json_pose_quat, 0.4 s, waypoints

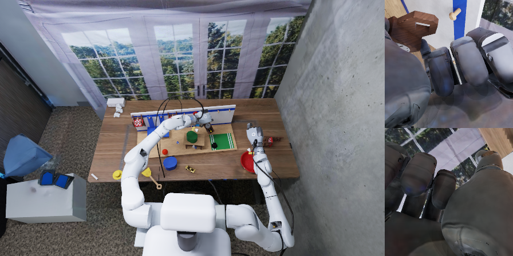R 575 -395 263, 72 -38 -58, -65 -8 -76, 41, tips -59 -132 244, -56 -182 245, -21 -128 155, -1 -126 152, 16 -134 143. L 676 -100 191, 53 6 -85, 53 -80 27, 44, tips -76 147 217, -76 202 217, -33 154 119, -11 157 116, 4 170 108. Camera -157 -15 1381, 55 0 -83, 1 -100 0
{"right": {"position": [0.575, -0.395, 0.263], "rotation": [0.159, -0.597, 0.658, -0.430], "gripper": 0.041, "thumb": [-0.059, -0.132, 0.244], "index": [-0.056, -0.182, 0.245], "middle": [-0.021, -0.128, 0.155], "ring": [-0.001, -0.126, 0.152], "little": [0.016, -0.134, 0.143]}, "left": {"position": [0.676, -0.100, 0.191], "rotation": [0.059, 0.910, 0.307, 0.272], "gripper": 0.044, "thumb": [-0.076, 0.147, 0.217], "index": [-0.076, 0.202, 0.217], "middle": [-0.033, 0.154, 0.119], "ring": [-0.011, 0.157, 0.116], "little": [0.004, 0.170, 0.108]}}

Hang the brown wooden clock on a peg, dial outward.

{"right": {"gripper": 0.044, "thumb": [-0.058, -0.133, 0.244], "index": [-0.055, -0.182, 0.244]}, "left": {"position": [0.702, -0.112, 0.184], "rotation": [0.020, 0.882, 0.169, 0.439], "gripper": 0.000, "thumb": [-0.076, 0.146, 0.217]}}
